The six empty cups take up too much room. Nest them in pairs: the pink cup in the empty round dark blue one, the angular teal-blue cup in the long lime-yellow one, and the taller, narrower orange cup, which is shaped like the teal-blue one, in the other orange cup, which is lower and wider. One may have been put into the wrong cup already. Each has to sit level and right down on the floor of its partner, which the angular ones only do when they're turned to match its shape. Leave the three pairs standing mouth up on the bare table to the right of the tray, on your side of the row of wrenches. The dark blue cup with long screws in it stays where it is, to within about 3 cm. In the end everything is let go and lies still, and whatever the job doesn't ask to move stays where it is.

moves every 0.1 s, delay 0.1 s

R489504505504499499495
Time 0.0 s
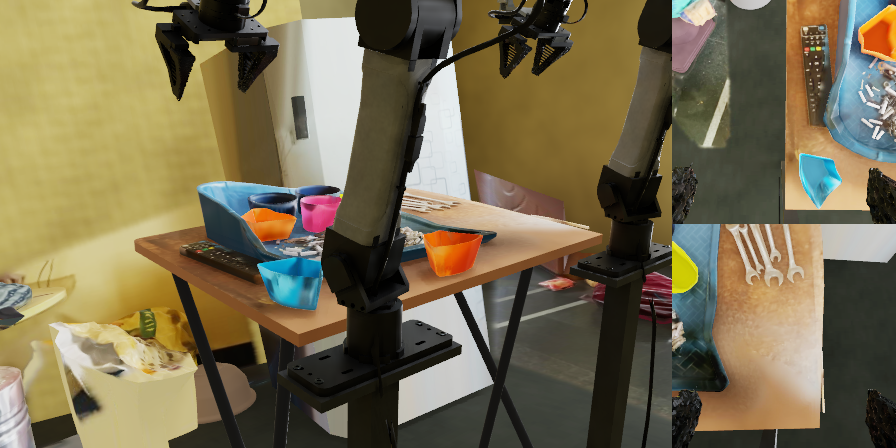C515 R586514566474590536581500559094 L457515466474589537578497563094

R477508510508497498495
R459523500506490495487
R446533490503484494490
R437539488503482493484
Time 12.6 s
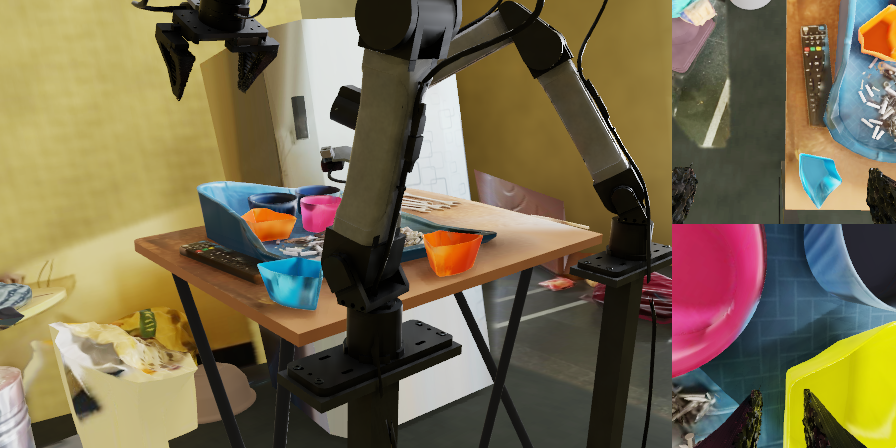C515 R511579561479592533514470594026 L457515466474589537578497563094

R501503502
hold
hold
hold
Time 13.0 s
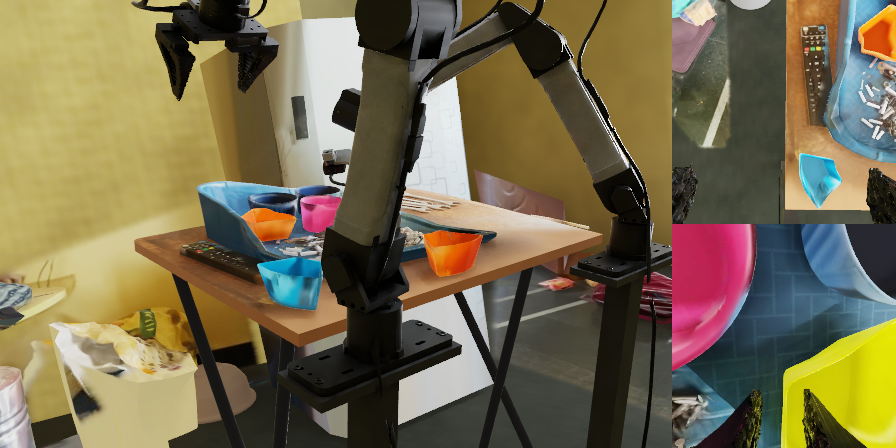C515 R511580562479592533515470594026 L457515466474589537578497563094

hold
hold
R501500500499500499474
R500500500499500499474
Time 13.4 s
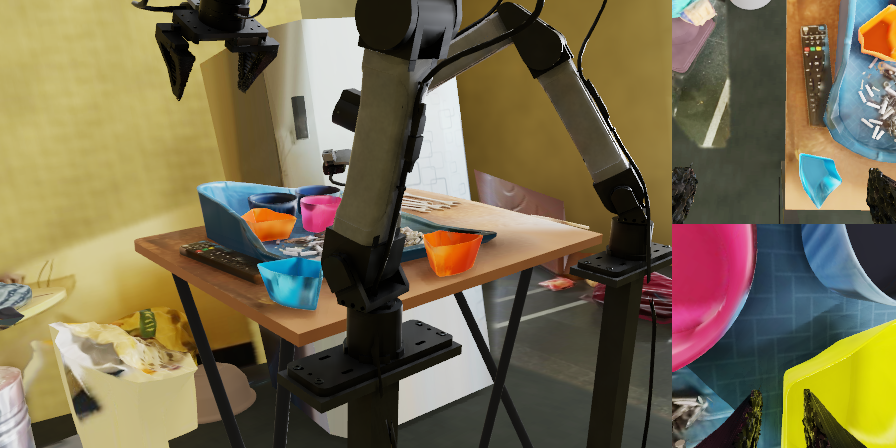C515 R511580562479592533515470594018 L457515466474589537578497563094

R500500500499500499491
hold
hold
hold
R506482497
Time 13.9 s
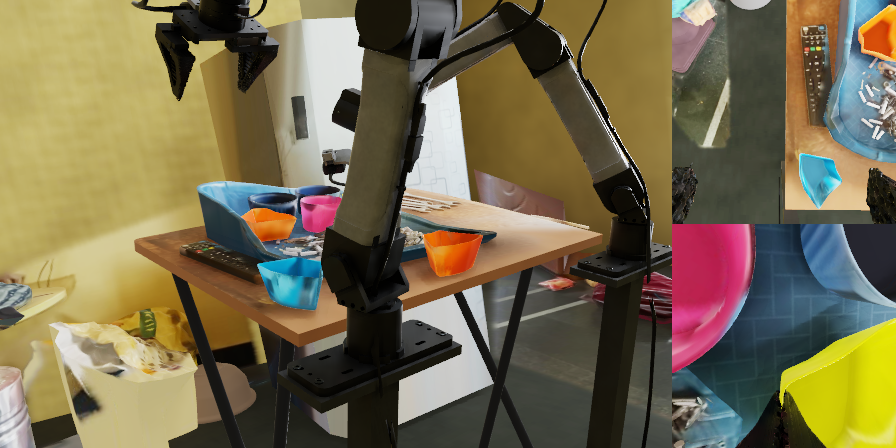C515 R511580562478592533515470594002 L457515466474589537578497563094

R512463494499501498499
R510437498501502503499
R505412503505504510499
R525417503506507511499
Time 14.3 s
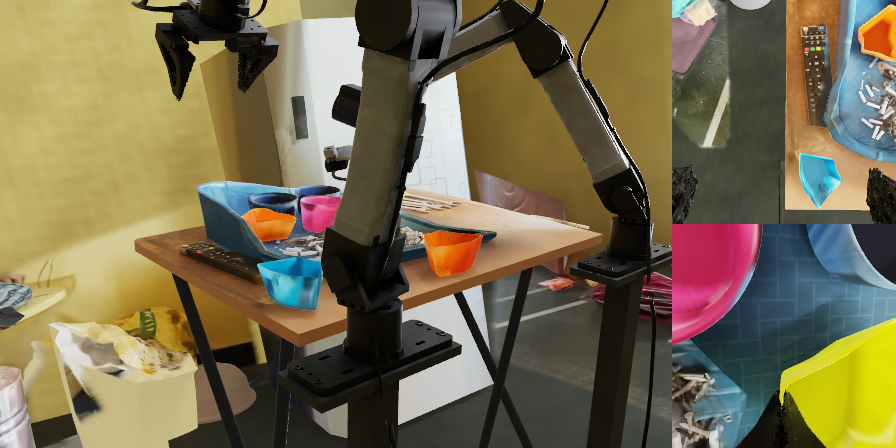C515 R513575561482594530514472595002 L457515466474589537578497563094

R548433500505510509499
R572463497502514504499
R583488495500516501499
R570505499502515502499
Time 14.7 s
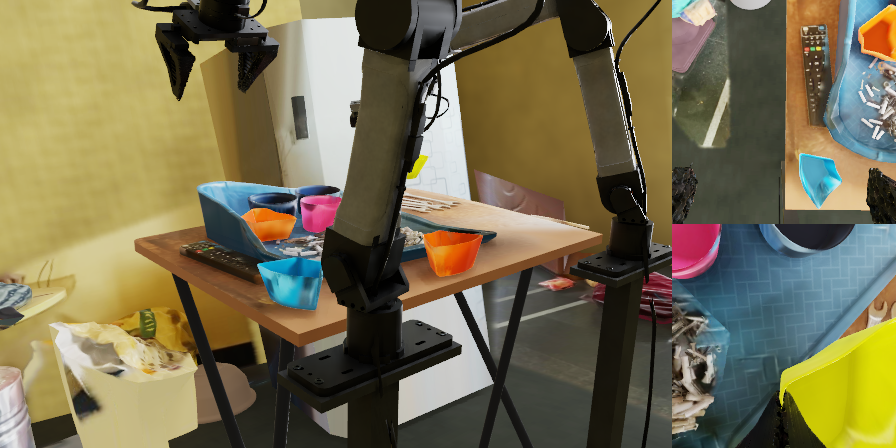C515 R527558561478591534522471593002 L457515466474589537578497563094

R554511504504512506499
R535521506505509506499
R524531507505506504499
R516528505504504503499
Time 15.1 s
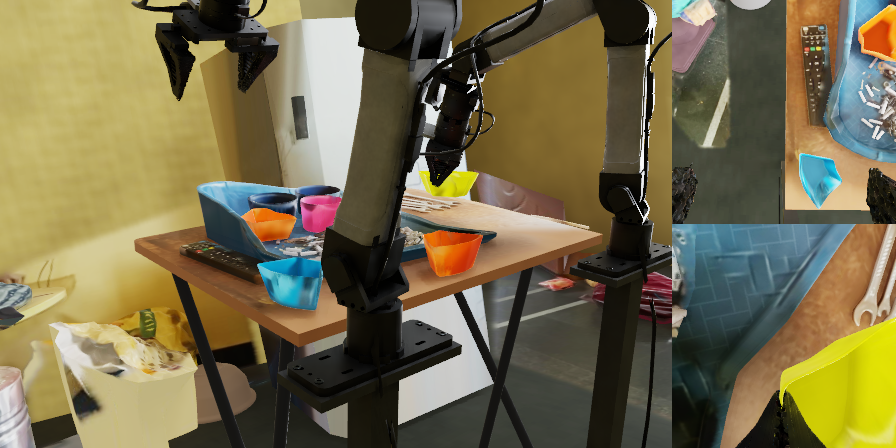C515 R549570559488594532531473591002 L457515466474589537578497563094

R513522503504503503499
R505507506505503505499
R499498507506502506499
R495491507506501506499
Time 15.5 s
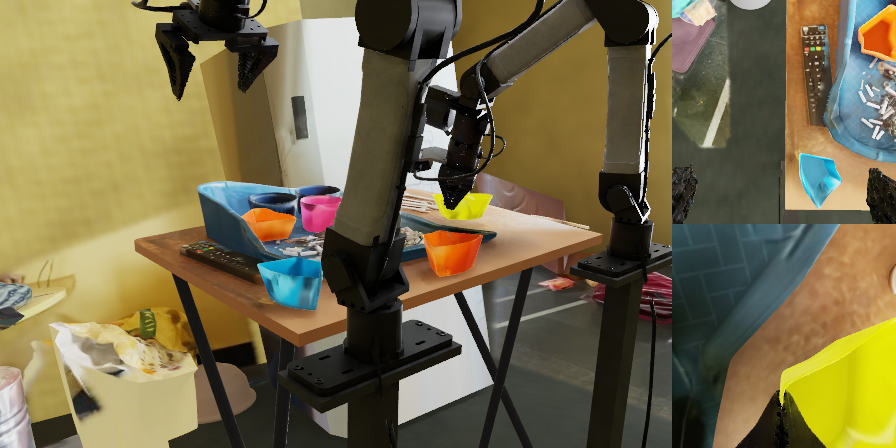C515 R554578558490595531532473591002 L457515466474589537578497563094

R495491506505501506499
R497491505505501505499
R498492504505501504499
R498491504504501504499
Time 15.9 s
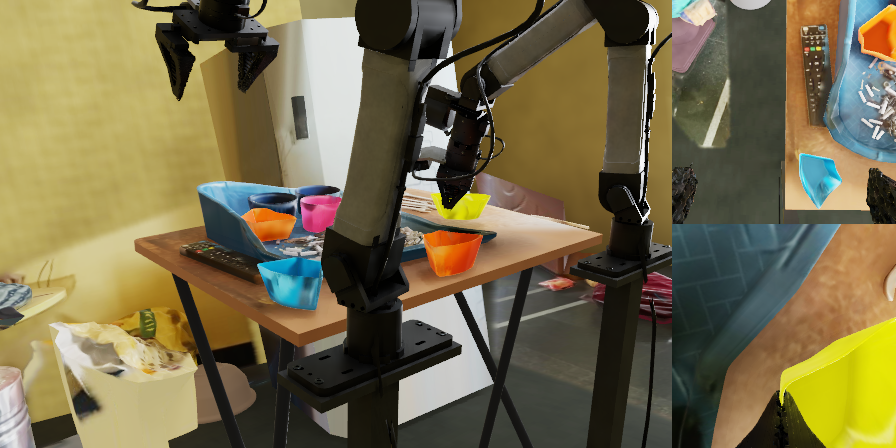C515 R553578558488594533533473590002 L457515466474589537578497563094

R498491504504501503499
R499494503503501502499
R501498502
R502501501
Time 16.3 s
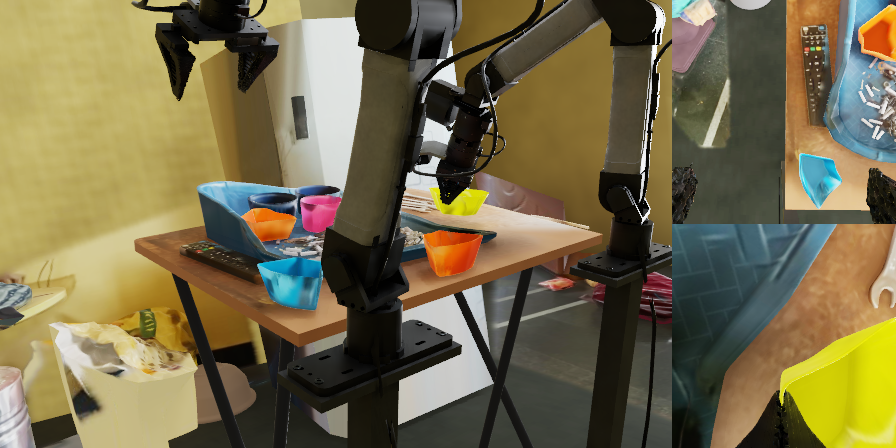C515 R552576559485592535534471590002 L457515466474589537578497563094

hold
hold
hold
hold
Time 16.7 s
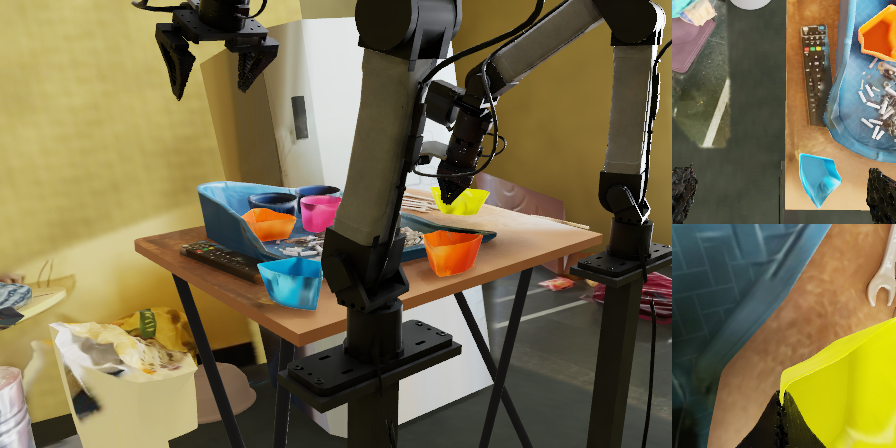C515 R553576559486592536534470589002 L457515466474589537578497563094

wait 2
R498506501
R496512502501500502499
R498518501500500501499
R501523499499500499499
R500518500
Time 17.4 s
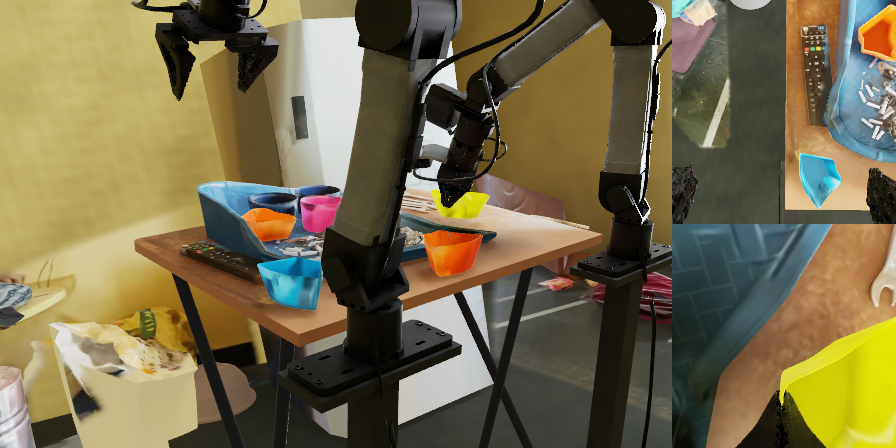C515 R553578559485592537534470589002 L457515466474589537578497563094

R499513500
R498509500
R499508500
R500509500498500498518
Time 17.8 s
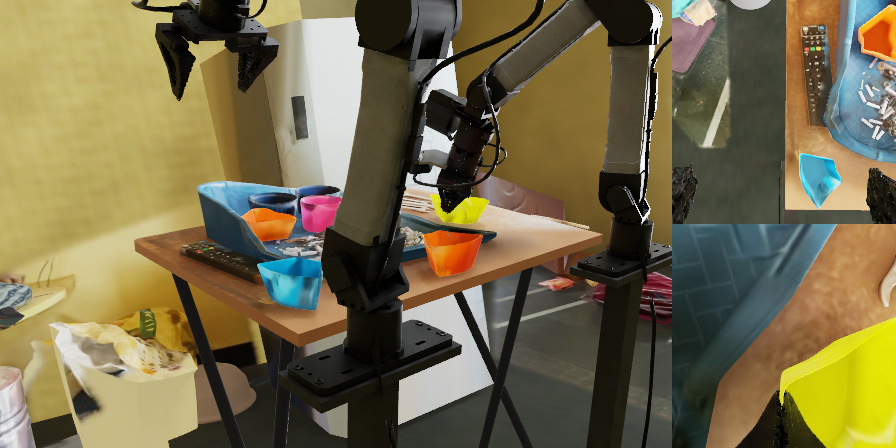C515 R553580560484592537534470589002 L457515466474589537578497563094

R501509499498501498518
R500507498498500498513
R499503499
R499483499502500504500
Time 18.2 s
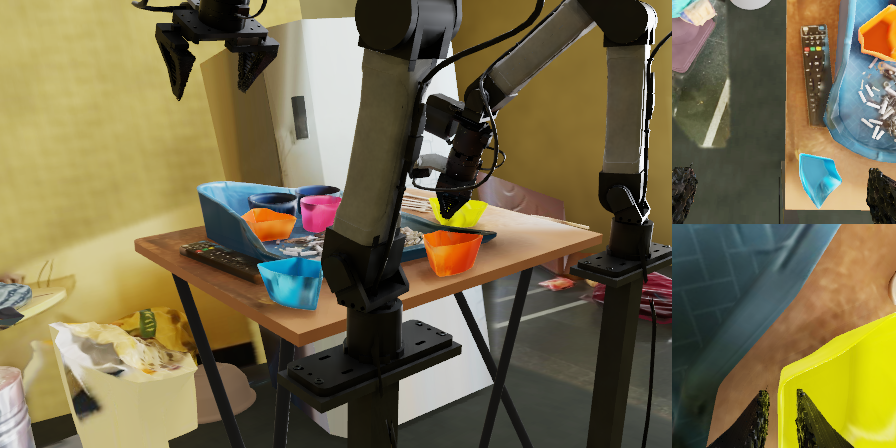C515 R553582559486592536534470589018 L457515466474589537578497563094

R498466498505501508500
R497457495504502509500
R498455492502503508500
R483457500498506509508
